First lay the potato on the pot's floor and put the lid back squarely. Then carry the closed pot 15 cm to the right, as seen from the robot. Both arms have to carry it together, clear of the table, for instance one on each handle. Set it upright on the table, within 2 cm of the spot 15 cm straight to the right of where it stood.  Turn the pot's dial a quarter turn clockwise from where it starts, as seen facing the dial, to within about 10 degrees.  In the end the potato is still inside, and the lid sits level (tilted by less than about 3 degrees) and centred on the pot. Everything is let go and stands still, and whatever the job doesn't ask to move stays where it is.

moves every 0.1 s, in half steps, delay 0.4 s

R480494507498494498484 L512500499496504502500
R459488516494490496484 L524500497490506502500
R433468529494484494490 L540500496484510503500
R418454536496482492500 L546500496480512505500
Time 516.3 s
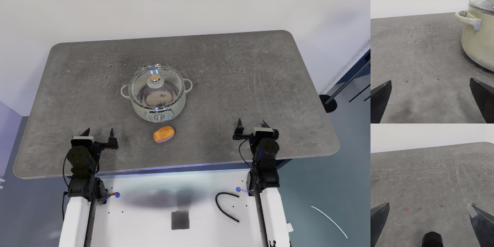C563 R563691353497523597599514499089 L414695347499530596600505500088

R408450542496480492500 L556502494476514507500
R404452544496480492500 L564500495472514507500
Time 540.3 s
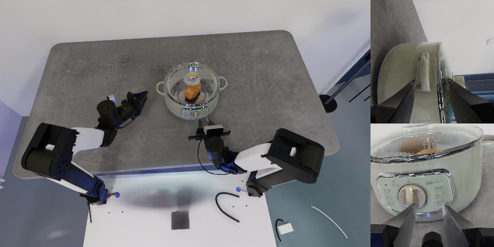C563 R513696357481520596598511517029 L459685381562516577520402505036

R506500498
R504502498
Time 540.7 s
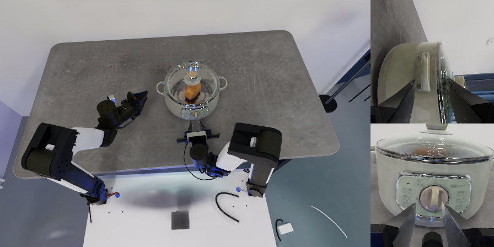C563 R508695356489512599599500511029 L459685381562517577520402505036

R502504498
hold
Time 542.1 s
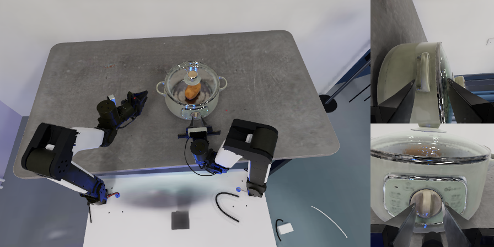C563 R509697361491513599600500509025 L459685381562516577520402504036

R506498504500504500494
R506498504
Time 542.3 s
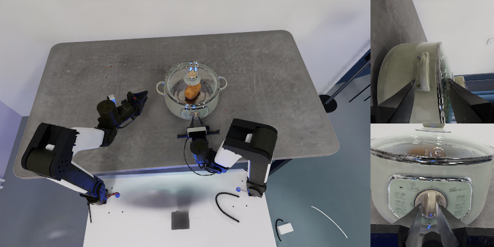C563 R508697361490513599599501510015 L459685381562516577520402504036

R506498504
R506498504
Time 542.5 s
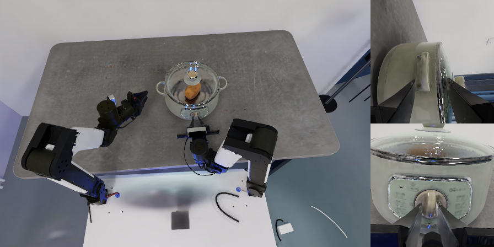C563 R508697361490513599599501510015 L459685381562516577520402504036

R506498504
R506498504
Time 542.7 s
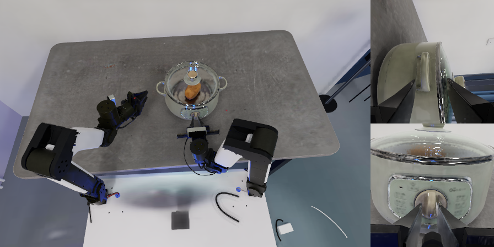C563 R508697361490513599599501510015 L459685381562516577520402504036

R506498504
R506498504
R506498504
R506498504499504514490
R506498504499506526490
R508498504496508548504
R508498504495510562500
R506500504495512570500
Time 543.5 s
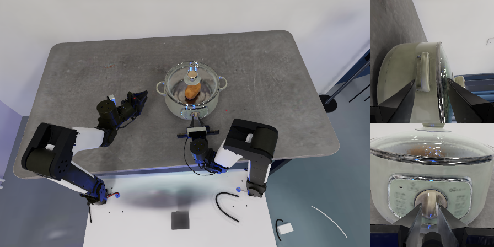C563 R508697361490513599599502510015 L459685381562516577520402504036

R506500504495512574500
R508500504493512576500
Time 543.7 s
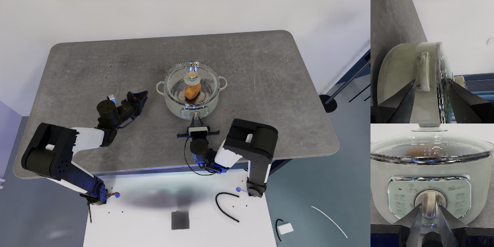C563 R509697361490513599599511509014 L459685381562516577520402504036

R508500504493512576500
R506502504493512574500
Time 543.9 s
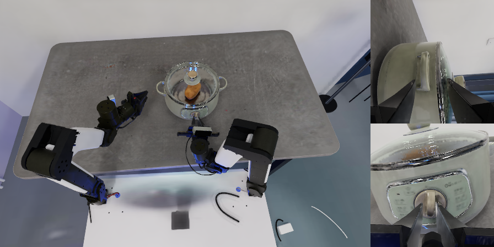C563 R509697361490513599595530506014 L459685381562516577520402504036

R506502504495512574500
R506502504495512576500
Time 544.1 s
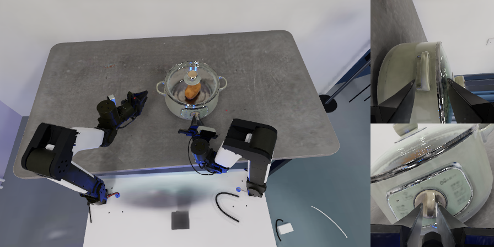C563 R509697361490512599583556501014 L459685381562516577520402504036

R506502504493510576500
R506502504493510572500
